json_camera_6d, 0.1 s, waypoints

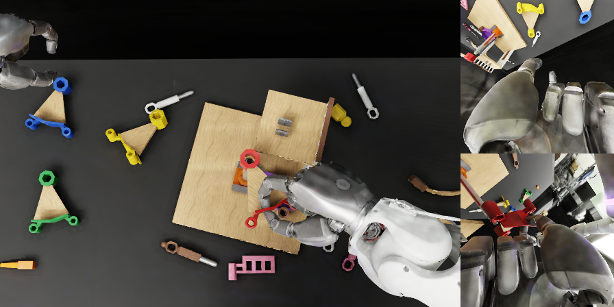R 50 85 774, -70 27 67, 17 96 -20, 2, tips -42 -89 189, -40 -96 189, -26 -77 96, -8 -80 90, 10 -86 79. L -291 -148 826, 26 17 95, -10 -98 20, 30, tips -48 76 194, -46 114 194, -25 79 99, -6 81 93, 14 87 84. Camera 1030, 0 -20 -98
{"right": {"position": [0.050, 0.085, 0.774], "rotation": [0.696, 0.024, 0.717, 0.174, 0.964, -0.202], "gripper": 0.002, "thumb": [-0.042, -0.089, 0.189], "index": [-0.040, -0.096, 0.189], "middle": [-0.026, -0.077, 0.096], "ring": [-0.008, -0.080, 0.090], "little": [0.010, -0.086, 0.079]}, "left": {"position": [-0.291, -0.148, 0.826], "rotation": [-0.960, 0.146, 0.240, -0.099, -0.975, 0.198], "gripper": 0.030, "thumb": [-0.048, 0.076, 0.194], "index": [-0.046, 0.114, 0.194], "middle": [-0.025, 0.079, 0.099], "ring": [-0.006, 0.081, 0.093], "little": [0.014, 0.087, 0.084]}}

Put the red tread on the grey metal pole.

{"right": {"position": [0.050, 0.084, 0.779], "rotation": [0.693, 0.019, 0.721, 0.179, 0.964, -0.197], "gripper": 0.000, "thumb": [-0.042, -0.089, 0.189], "index": [-0.040, -0.096, 0.189], "middle": [-0.026, -0.077, 0.096], "ring": [-0.008, -0.080, 0.090], "little": [0.010, -0.086, 0.079]}, "left": {"position": [-0.291, -0.148, 0.826], "rotation": [-0.957, 0.150, 0.250, -0.099, -0.974, 0.204], "gripper": 0.032, "thumb": [-0.048, 0.076, 0.194], "index": [-0.046, 0.113, 0.194], "middle": [-0.025, 0.079, 0.099], "ring": [-0.006, 0.081, 0.093], "little": [0.014, 0.087, 0.084]}}
